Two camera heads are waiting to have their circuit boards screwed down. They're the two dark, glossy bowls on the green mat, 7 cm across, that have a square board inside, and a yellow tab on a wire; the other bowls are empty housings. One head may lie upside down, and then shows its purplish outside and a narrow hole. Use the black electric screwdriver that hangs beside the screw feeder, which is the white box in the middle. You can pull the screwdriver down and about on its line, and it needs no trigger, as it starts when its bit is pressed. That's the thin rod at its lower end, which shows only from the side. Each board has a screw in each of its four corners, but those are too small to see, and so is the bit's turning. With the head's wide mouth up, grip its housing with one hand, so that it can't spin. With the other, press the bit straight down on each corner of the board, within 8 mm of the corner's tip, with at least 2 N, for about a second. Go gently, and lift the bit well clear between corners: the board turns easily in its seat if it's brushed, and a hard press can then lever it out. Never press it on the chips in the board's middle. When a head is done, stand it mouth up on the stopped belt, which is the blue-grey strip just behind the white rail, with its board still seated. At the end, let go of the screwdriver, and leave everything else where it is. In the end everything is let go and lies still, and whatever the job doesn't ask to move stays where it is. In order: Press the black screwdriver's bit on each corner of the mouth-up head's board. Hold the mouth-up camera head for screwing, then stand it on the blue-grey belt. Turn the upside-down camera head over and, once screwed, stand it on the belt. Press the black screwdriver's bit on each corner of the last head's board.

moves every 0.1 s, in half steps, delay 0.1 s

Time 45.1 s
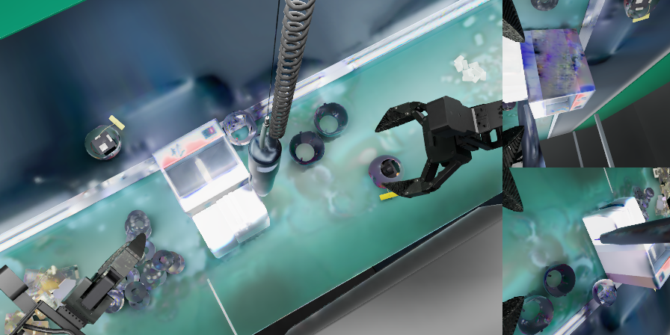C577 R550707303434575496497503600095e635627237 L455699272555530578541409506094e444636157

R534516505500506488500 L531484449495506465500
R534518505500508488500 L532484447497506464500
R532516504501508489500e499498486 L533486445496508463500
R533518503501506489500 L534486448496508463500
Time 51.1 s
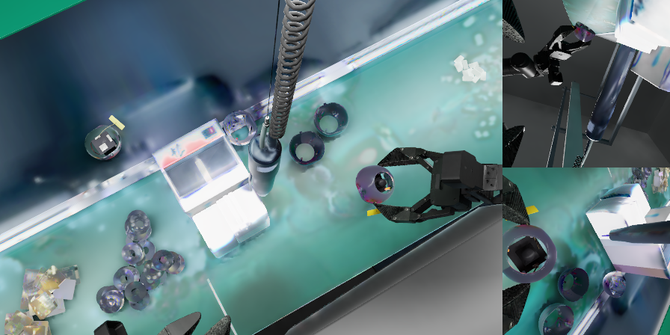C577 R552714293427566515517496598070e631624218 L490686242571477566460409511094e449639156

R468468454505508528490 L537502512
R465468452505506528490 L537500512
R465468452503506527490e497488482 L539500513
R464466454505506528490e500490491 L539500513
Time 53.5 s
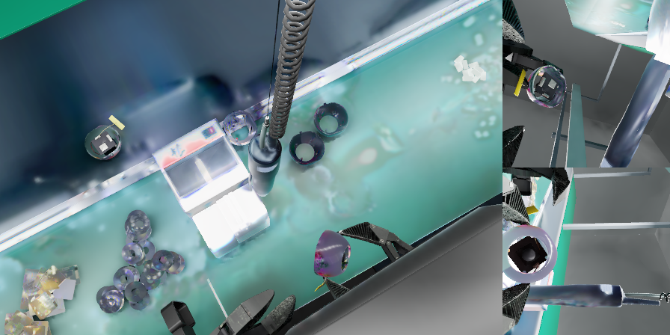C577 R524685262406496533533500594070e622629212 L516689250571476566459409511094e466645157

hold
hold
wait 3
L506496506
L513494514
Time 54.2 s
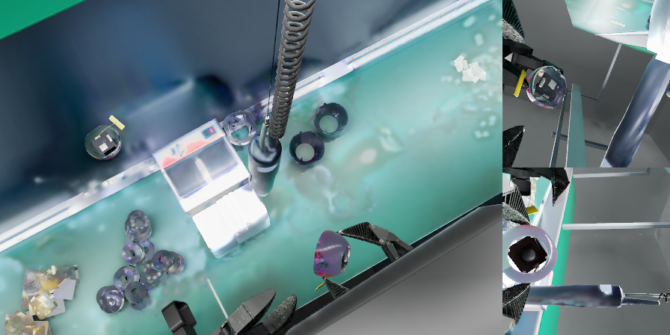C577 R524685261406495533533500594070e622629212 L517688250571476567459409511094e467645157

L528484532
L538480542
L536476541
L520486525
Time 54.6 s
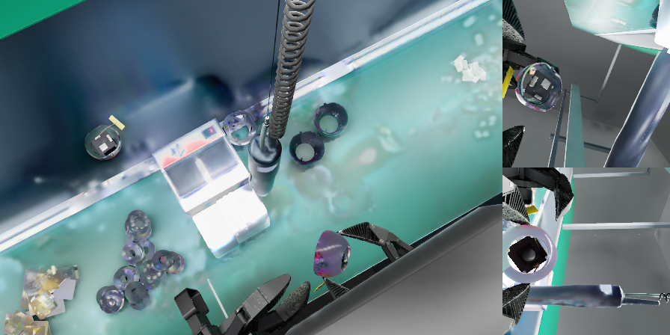C577 R524685261406495533533500594070e622629212 L523686256571477567459409511094e471646159

L517490519
L520492521
L520490521
L516492516e493504508
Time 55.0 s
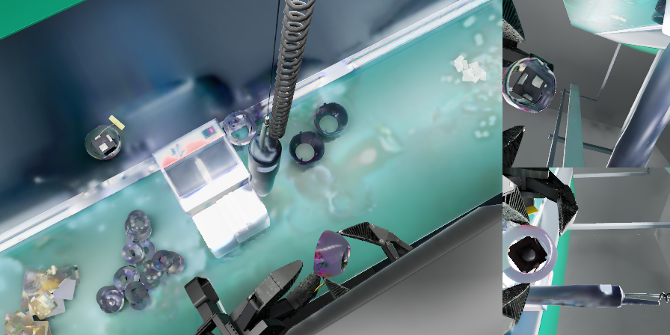C577 R524685261406495533533500594070e622629212 L527684261571477567459409511094e474648160

L512494511e487502506
L510498506
L509498508
L508496509
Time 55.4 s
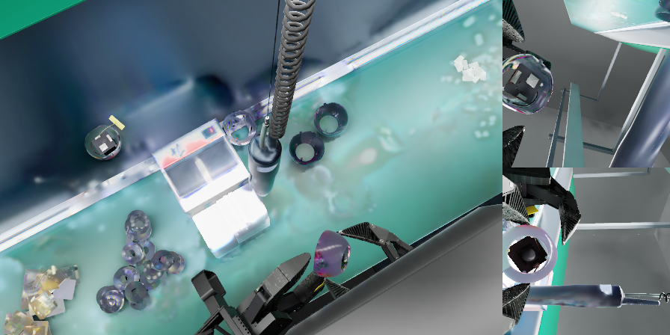C577 R524685261406495533533500594070e622629212 L529683263571476567459409511094e474648161

L510494510
L510496510
L506496506501500498460e486500504
L502498501500500500460e483500502
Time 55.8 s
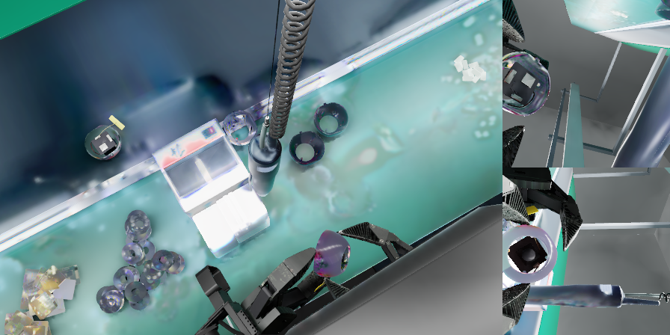C577 R524685261406495533533500594070e622629212 L531682265570476567459410511092e474649162

L502506497499502502460
L501502498500502500473
L500500500500502500477
L498500499500500500477
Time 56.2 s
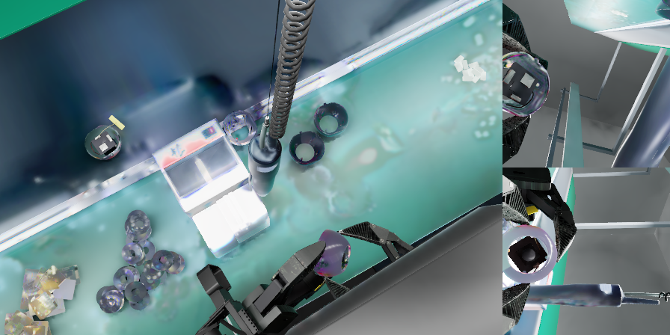C577 R524685262406495534534500594070e622629212 L531682265570476567459409511071e473649162

L499500497500500500477
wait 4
R500500500502500501525
R500500500502500501525
R500500500500500500522
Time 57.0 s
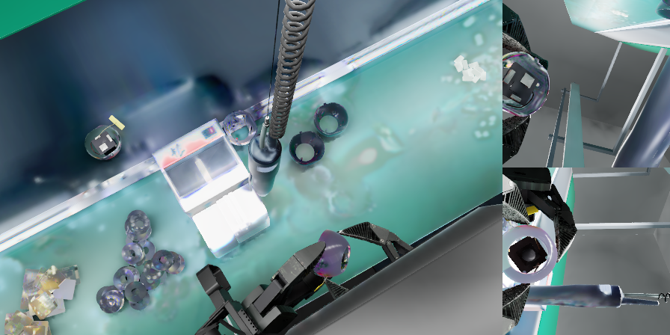C577 R524685261406495533533500594077e622629212 L531682265571476567459409511071e472648162

R500498500500500500511
hold
hold
hold
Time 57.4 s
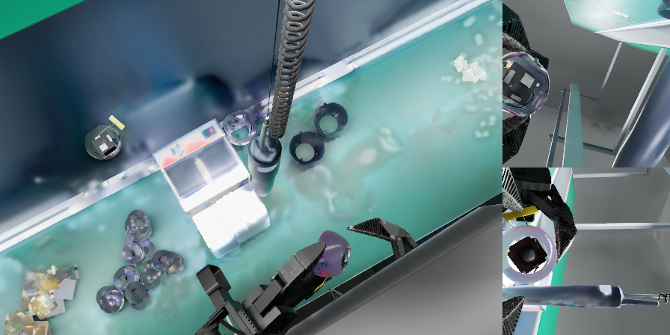C577 R524685261406495533533500594095e622629212 L531682265571476567459409511071e472648162

hold
R508500498
R516502496
R531506490
R541506484 L499502502501500503490
R546508485 L497508501504500509490
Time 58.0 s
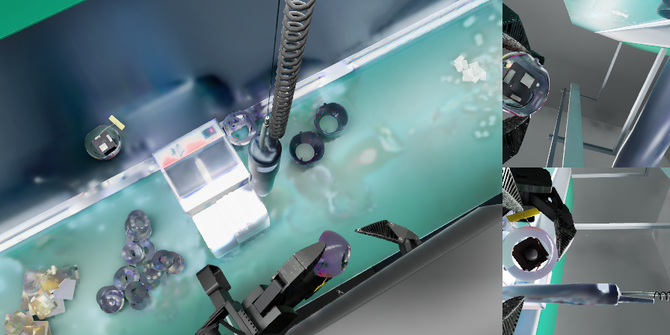C577 R528684260406494533533500594095e623629213 L531682265571476567459409511071e472648162

R545508486e521492516 L498514499507502516490e478496499
R531506490e516496516 L497520498512502523490e472494496
R520506493 L497524498515502529490
R510502499 L494526499516502532490
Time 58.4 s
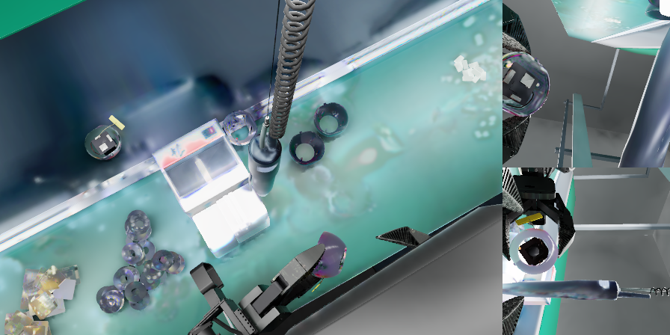C577 R535685258406495533533499594095e626627215 L530686265574482565472404505071e469648162

R505502503 L494526499515502534490
R502502504 L495528497515502534490
R502502504 L495528497515502534490
R504500505 L495528497515502534490
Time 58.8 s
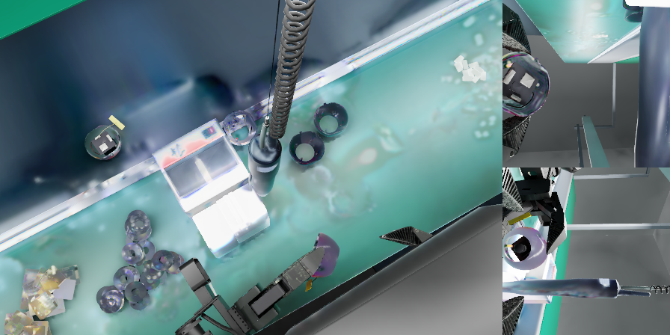C577 R536685258406495533533500594095e626627215 L529692265578494562497400494071e466646160

R504500505 L495528497515504534490
R502500504 L495528497516504532490
R502500504 L494528499516502532490
R502500504 L495528497515502534490
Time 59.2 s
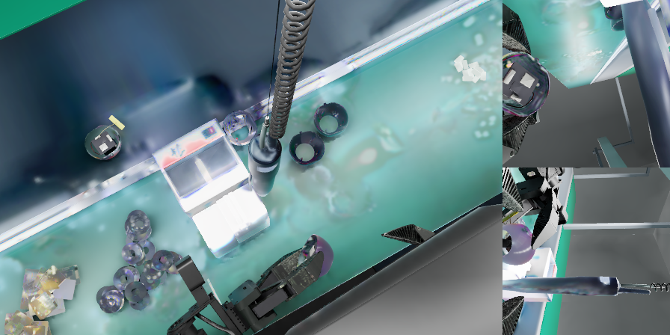C577 R537685259406495533533500594095e627627216 L527699264579507561522404482071e464645158

R502500504 L496528495515502534490
R502502504 L495528497516502532490
R502502504 L498528496514502531490
R502500504 L495528497513502533490
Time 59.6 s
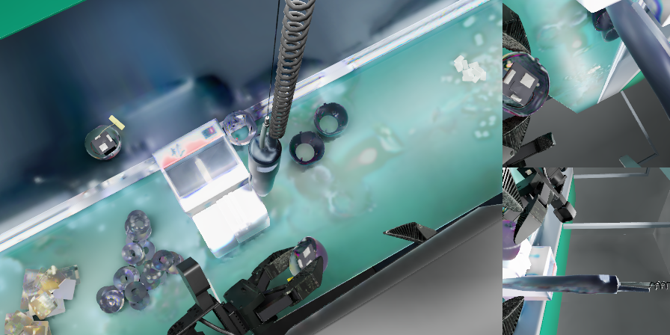C577 R538685260406495533533500594095e627627217 L525705264577519561544415471071e463643155

R502500504 L495528497515502534490
R503500502 L495528497515502534490e512494486
R502500504 L498528496516502532490e514496487
R502500504 L496526500516500532490
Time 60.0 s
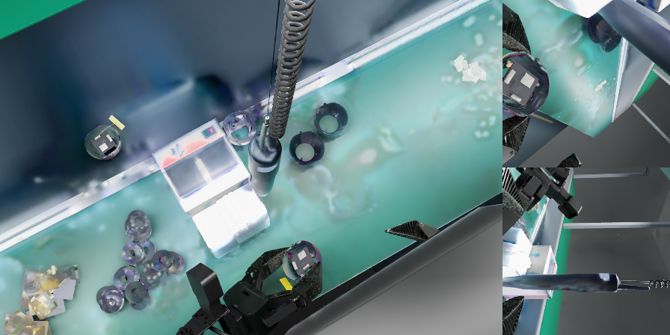C577 R539685261406495533533500594095e628627217 L524712263571532563564433461071e464642153

R502502504 L497528498514502531490
R502502504 L498528496514502531490
R502502504 L495532497515502534490
R502500504 L497532494513502533490
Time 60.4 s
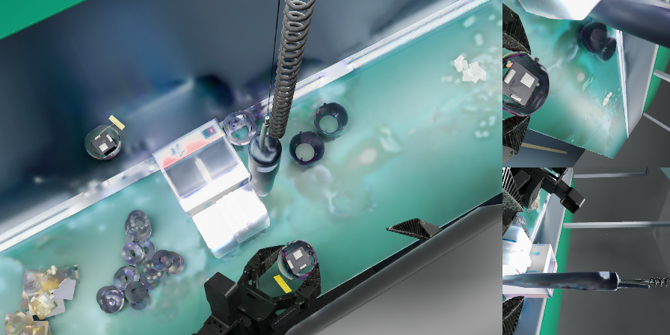C577 R539685261406495533533500594095e628627218 L522718264563540567577456454071e465641152

R502500504 L496530495513502533490
R502500504 L496530495516502532490
R502500504e496502495 L496530495516502532490
R502500504e494502494 L498536496510502527490
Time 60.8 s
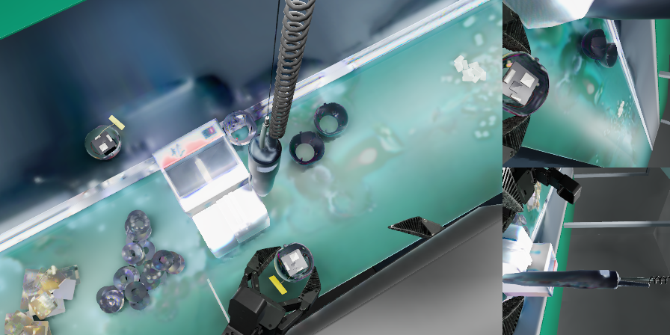C577 R540685262406495533533500594095e629627219 L520724263552547571584483449071e466641151

R503500506 L500532500508502518490
L499524502506500513490
L499520502505500507490
R502502501 L501516503
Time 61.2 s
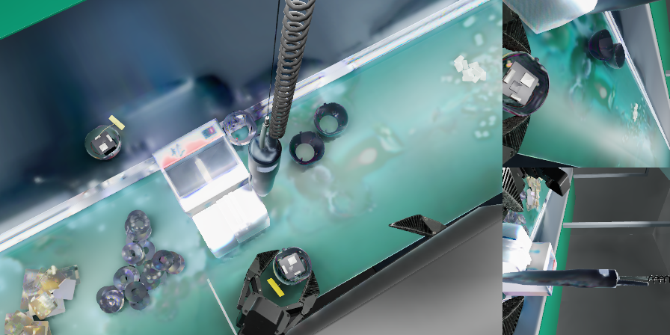C577 R540685263406495533533500594095e628627218 L519730262547550573585496448071e467642152

L498516503
R502502501 L500514504501500503490
L501514503
R502500501 L501512503502500504490
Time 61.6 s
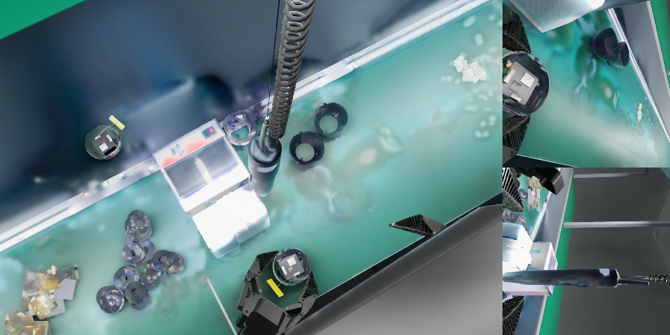C577 R541686263406495533533500594095e628627218 L519734262547550573585498447071e468643154

L498512503
L500506504
L499506502
L499506502
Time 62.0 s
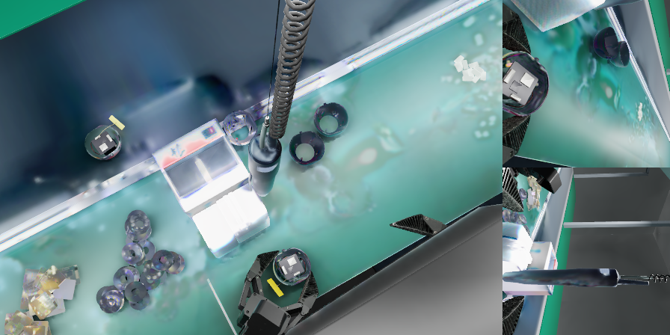C577 R541686263406495533533500594095e628627218 L519734262546550573585500447071e468644155

L499506502
L499506502
L499506502
L499506502
L499506502
L499506502
L497506501
L497506501
L497506501
L497506501
R496502502e499502502 L497506501
R486510508501494498500e499506506 L497506501
R471520515502488492500e496510511 L497506501
R459526527504484489500e495514518 L497506501
R450524536506478490500e493520524 L497506501
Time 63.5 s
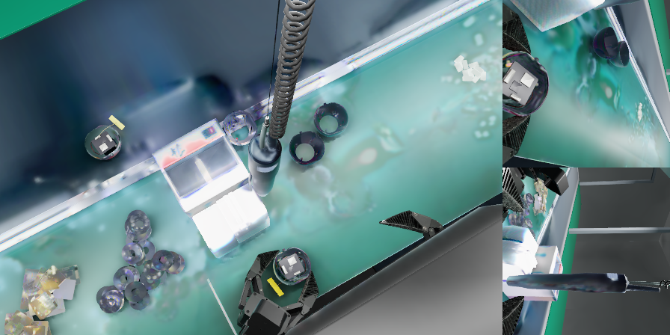C577 R537689264404499527527499596095e628629220 L520734262546549574585500447071e468644155

R445528544506476485500e489524531 L497506501
R444526553507476483500e490524534 L497506501
R447522557508474482500e488526537 L497506501
R452518565506472481500e486526540 L497506501
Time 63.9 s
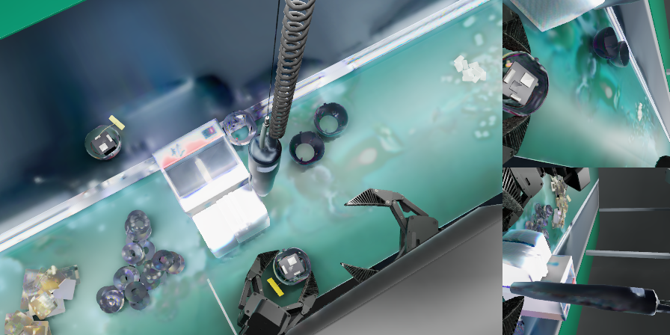C577 R526697271401511509508494600095e626633226 L520734262546549574585500447071e468644155

R460510570505474480500e485526542 L497506501
R468502572505476480500e485524542 L497506501
R476492571505478480500e485520542 L497506501
R483482571502482480500e486518540 L498506499
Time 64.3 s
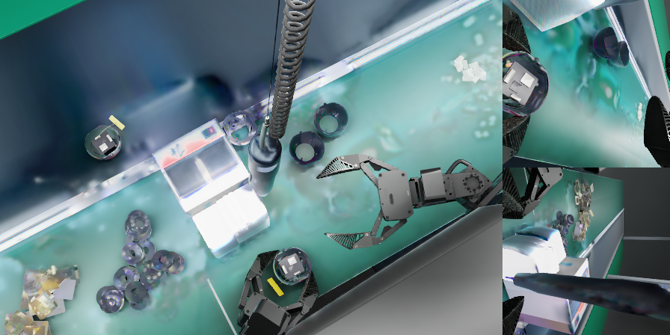C577 R519701283404527489487495599095e623637234 L520734262546549574585500447071e469644155

R488474565501486482500e488514537 L498506499
R495472557502488485500e489512535 L497506501
R497470549501490487500e489510531 L498506499
R500472541500494488500e491508525 L498506499
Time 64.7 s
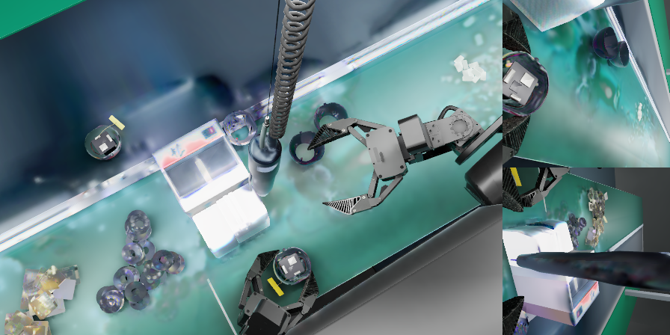C577 R518698293411539478476499597095e621640241 L520734262546549574585500447071e469644155

R501474531499496493500e495506518 L498506499
R501484519e497502510 L498506499
R499492511e498502503 L498506499
R500496504 L498506499
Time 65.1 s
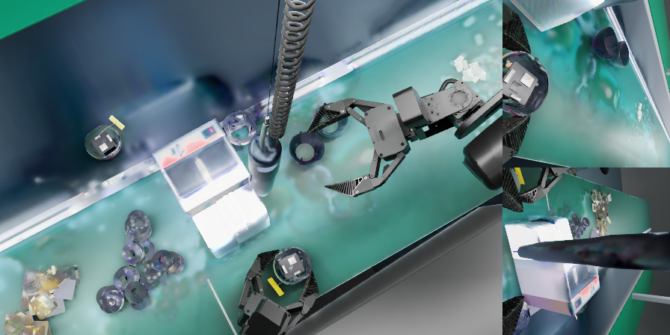C577 R518694298413543475473501596095e619642244 L520734263546549574585500447071e469644155

L498506499
L498506499
L498506499
L498506499
L498506499
L498506499
L498506499
L498506499
L498506499
L498506499
L498506499
L498506499
R491506495 L498506499
R483510493 L498506499
R462522485 L498506499
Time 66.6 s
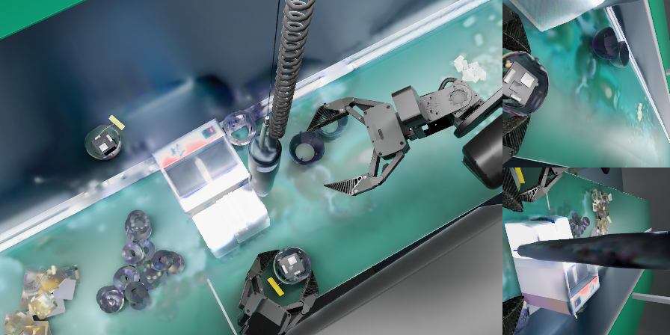C577 R518694298413543476473500596095e619642244 L520734263546549574585500447071e469644155

R446534481 L498506499
R445530480 L498506499
R444528482500500500475 L498506499
R440532484500500500475 L498506499
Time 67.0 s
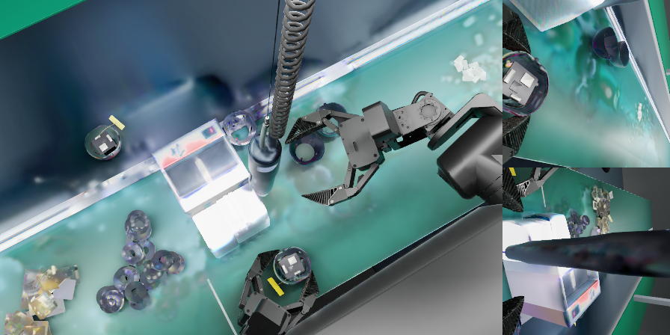C577 R508700295413544476473500596093e613645245 L520734263546549574585500447071e469644155

R452524484499500502479 L498506499
R468512491500500500489 L498506499
R480510495 L498506499
R488506498500500500460e502500513 L498506499
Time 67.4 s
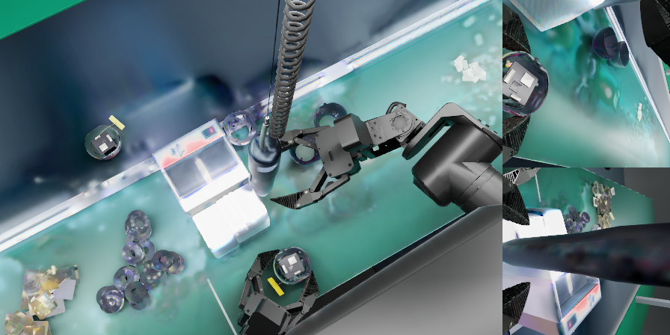C577 R500704293414544476473500596070e608648245 L520734263546549574585500447071e469644155

R495504497499500502460e507498511 L497506498
R503504499500500500460 L497506498
R503504499498500499460 L498506499
R501502498498500499463 L498506499
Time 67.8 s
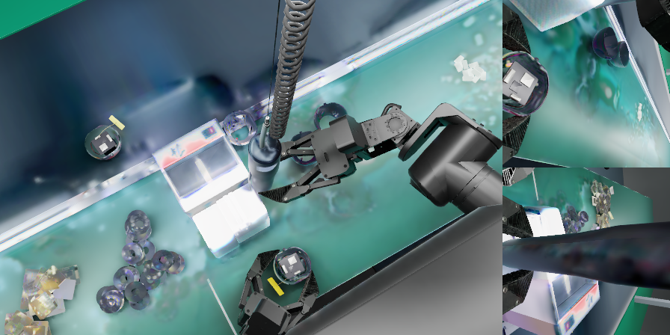C577 R499705292413543476473500596037e608648247 L520734263546549574585500447071e469644155

R501502498500500500463 L498504499
R501502498500500500463 L497504498
R506498497 L497506498
R511494493500498500490 L498506499
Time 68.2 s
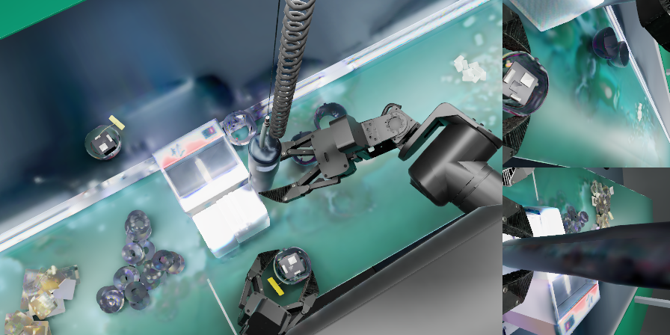C577 R499705292413543476473500596037e609647246 L520734263546549574585500447071e469644155

R530480476500496500490 L498504499
R543468460500494500490 L497504498
R536478465 L497506498
R533484459501494498490 L498506499
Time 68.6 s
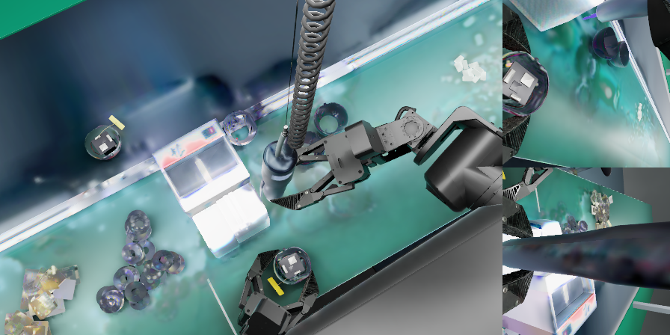C577 R504701287414544474471500596037e614644243 L520734263546549574585500447071e469644155

R537480447500494500490 L498504499
R537478443500494500490 L497504498
R531494442498494499490 L497506498
R520502445500494500490 L498506499
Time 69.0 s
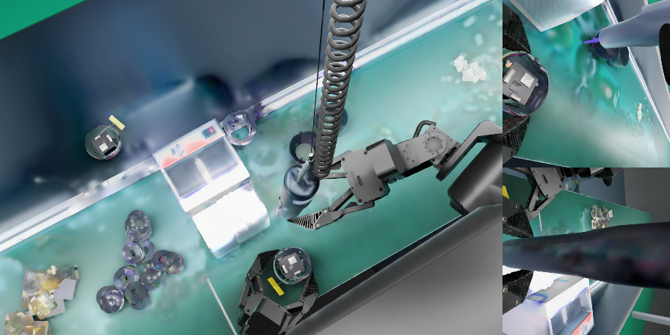C577 R511697278415544470467500594037e621640238 L520734263546549574585500447071e469644155

R516508452500494500490 L498504499
R512506459 L497504498
R507504476 L497506498
R505506480498498499490 L498506499
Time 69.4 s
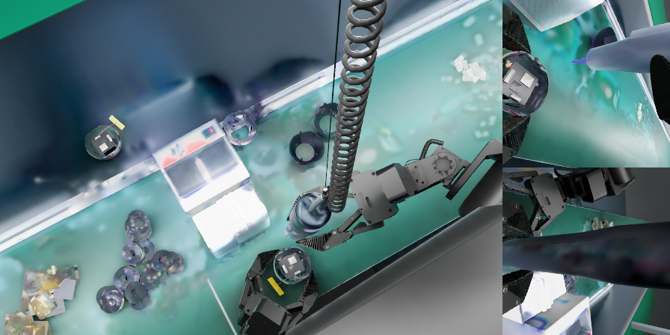C577 R514698270416544468464500593037e624637234 L520734263546549574585500447071e469644155

R504508481 L498504499
R502510480500498500490 L497504498
R503510483 L497506498
R503508483500498500490 L498506499
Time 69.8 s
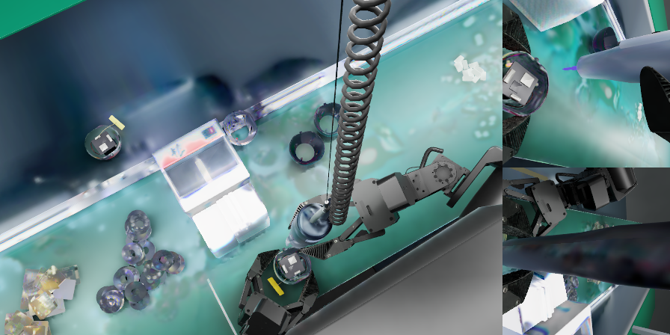C577 R514700267417544467463500593037e624636233 L520734263546549574585500447071e469644155

R504508484 L499504497
R504510484 L497504498
R502508488 L497506498
R500504491 L498506499
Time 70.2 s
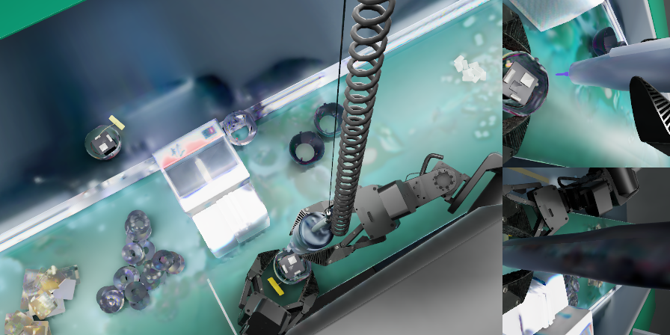C577 R515701264417544466462500593037e625636232 L520734263546549574585500447071e469644155

L498504499
L497504498
L497506498
L499506497
L499504497
L497504498
L497506498
L498504499
L499504497
L497506498
L497506498
L497504498
R486502492 L499504497
R473504482 L499504497
R466504478 L497504498
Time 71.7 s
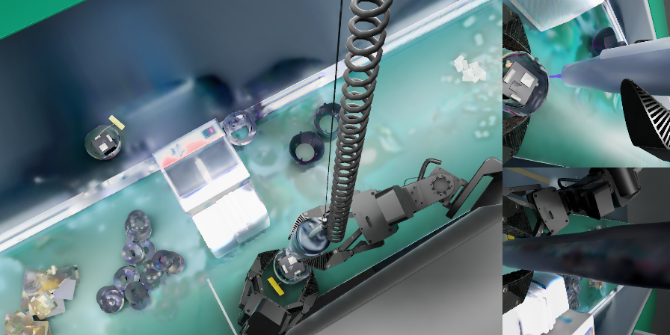C577 R514702262417544466462500593037e624636231 L520734263546549574585500447071e469644155

R467500481 L497504498
R478498490 L498504499
R487502495 L498504499
R491508500 L499506497
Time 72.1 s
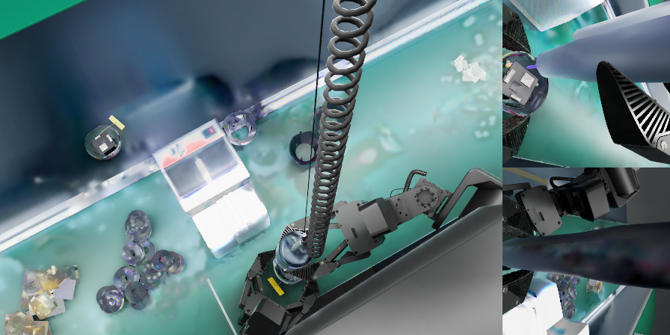C577 R509703258417544466462500593037e622638230 L520734263546549574585500447071e469644155

R494512499 L499504497
R497512501 L497504498
R499510502 L497506498
R499508502 L498504499
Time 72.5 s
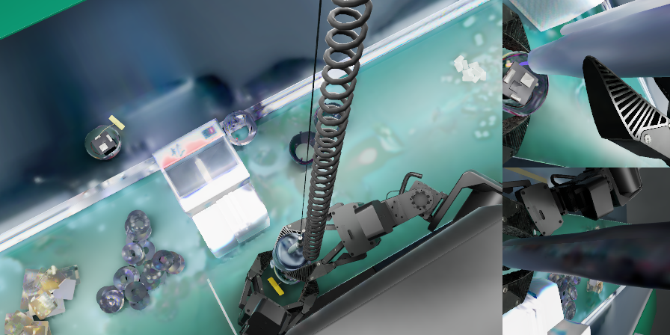C577 R508705258417544466462500593037e620639230 L520734263546549574585500447071e469644155

R499506502 L499504497
R498504503 L497506498
R501502503 L497504498
R501502503 L497504498
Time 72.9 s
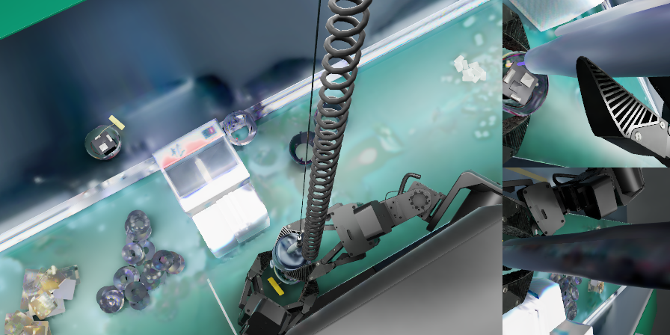C577 R508706258417544466462500593037e620639230 L520734263546549574585500447071e469644155

L499504497
L499504497
R501506503 L498504499
R504510505 L497504498
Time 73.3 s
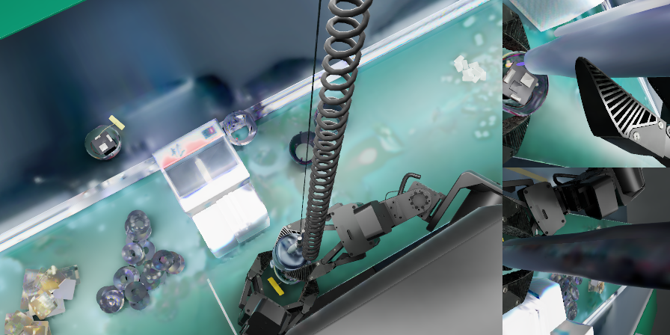C577 R508707258417544466462500593037e620639230 L520734263546549574585500447071e469644155

R507512504 L497506498
R507512504 L499504497
R507512504 L499504497
R507512504 L497504498
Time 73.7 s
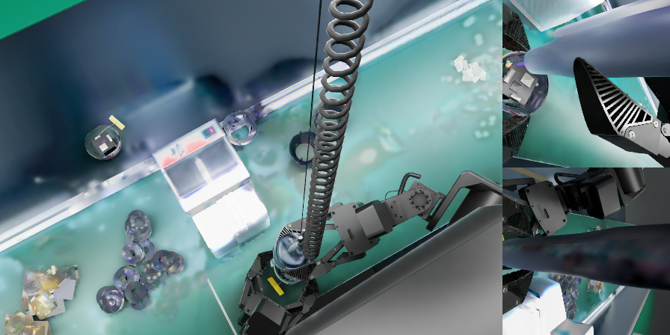C577 R508707258416543466462499593037e620639231 L520734263546549574585500447071e469644155

R508510502 L497504498
R508510502 L498504499
R507510504 L498504499
R507510504 L498504496
R505510503 L499504497
R506510501 L498504499
R508510502 L497504498
R508510502 L497504498
R505510503 L498504499
R505510503 L499504497
R508510502 L499504497
R502500501 L497504498
R497490498 L497504498
R499480495 L498504499
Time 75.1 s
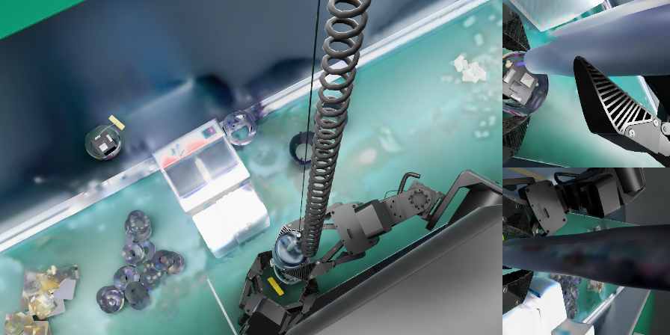C577 R508707259417544466462500593037e620639231 L520734263546549574585500447071e469644155

R501468489 L499504497
R509472473 L498504496
R515482462 L497504498
R515492465 L498504499
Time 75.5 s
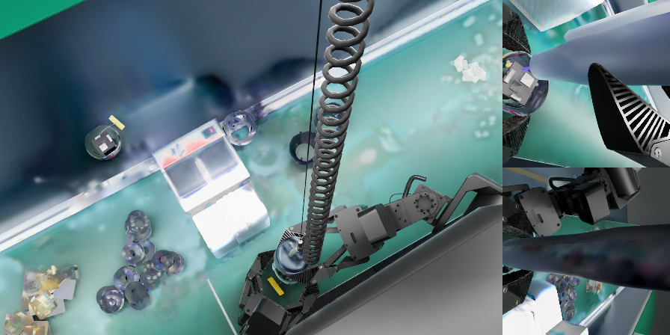C577 R509703256417544467463500593037e622637228 L520734263546549574585500447071e469644155

R510500478 L498504499
R505506487 L499504497
R502510492 L498504499
R501512494 L497504498
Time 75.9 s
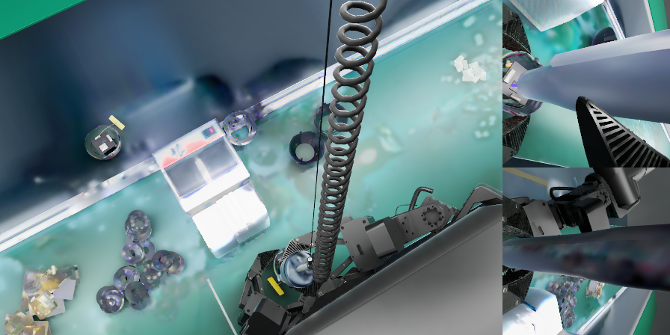C577 R511704252417544467463500593037e624635226 L520734263546549574585500447071e469644155

R498508496 L497504498
R497504498 L499504497
L499504497
R497500498 L497504498
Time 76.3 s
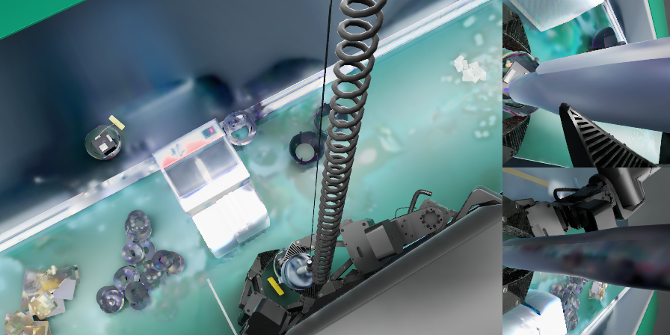C577 R511706251417544466463500593037e623635226 L520734263546549574585500447071e469644155

R497500498 L497504498
L498504499
R498498499 L498504499
L499504497
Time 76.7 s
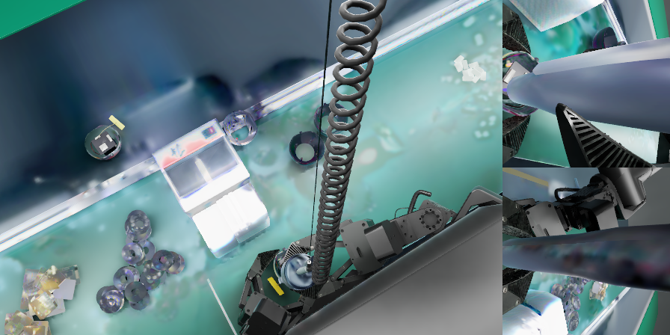C577 R511707251417544466462500593037e623635226 L520734263546549574585500447071e469644155

R500502500 L498504496
R502506501 L497504498
R505510503 L498504499
R505510503 L498504499
R505510503 L497504498
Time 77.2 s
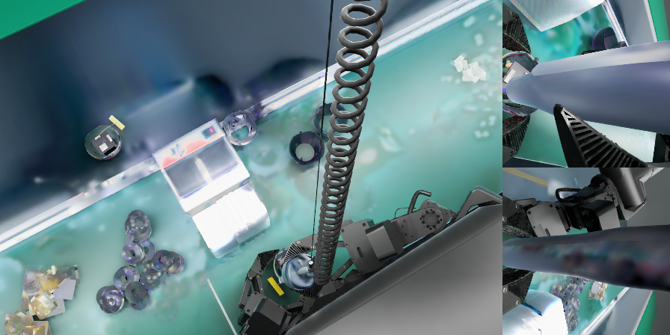C577 R511707251417543466462500593037e623636227 L520734263546549574585500447071e469644155

R505510503 L497504498
R505510503 L499504497
R505508503 L499504497
R505508503 L498504499
R505508503 L497504498
R505508503 L497504498
R505508503 L498504499
R505508503 L499504497
R506508501 L499504497
R505508503 L497504498
R505508503 L497504498
R505508503 L498504499
R500498500 L498504499
R495488497 L497504498
